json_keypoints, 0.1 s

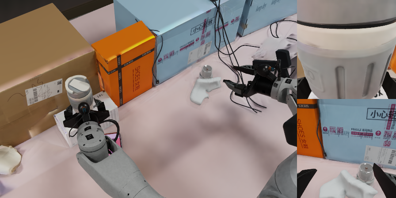R 459 -304 175, 93 26 -28, 27 -96 0, 82. L 684 182 138, 91 -29 -31, -31 -95 0, 82. Camera -12 399 1037, 50 -36 -79, -58 -81 0
{"right": {"points": [347.5, -334.9, 207.9, 444.7, -254.4, 174.8, 472.4, -352.8, 174.7]}, "left": {"points": [575.4, 217.1, 175.2, 668.5, 133.9, 137.9, 699.6, 230.6, 138.3]}}

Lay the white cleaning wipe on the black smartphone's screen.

{"right": {"points": [348.6, -332.2, 206.1, 446.1, -252.7, 171.5, 472.8, -351.3, 171.2]}, "left": {"points": [564.7, 220.6, 176.6, 657.7, 137.1, 139.3, 689.1, 234.4, 139.7]}}
